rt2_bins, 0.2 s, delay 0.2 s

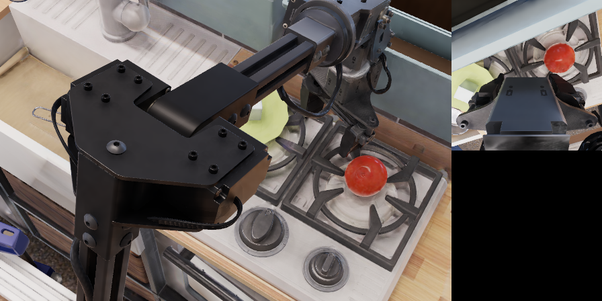R 352 -27 85, -3 -1 -100, -38 -92 2, 56. Camera -11 -128 600, 45 29 -84, 54 -84 0

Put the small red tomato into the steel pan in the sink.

0 127 119 127 129 127 142 0
